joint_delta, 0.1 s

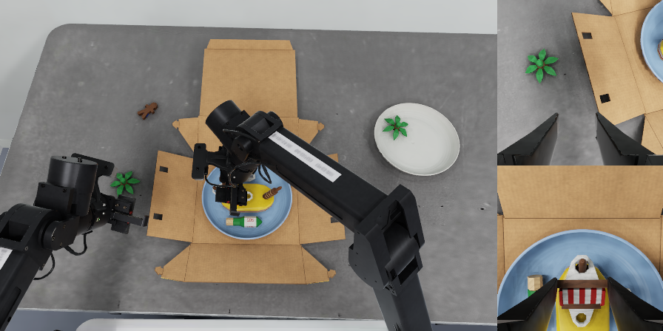R joints 42 126 110 -61 -12 -46, 334 44 75, 0 30 -95, 100 -2 0, 43. L joints -13 63 55 -51 1 2, 266 235 151, 47 -13 -87, -27 -96 0, 31. Camera -1 -2 848, 45 0 -89, 0 -100 0

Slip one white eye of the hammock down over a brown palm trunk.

R499494494505499496457 L500500500500500500501
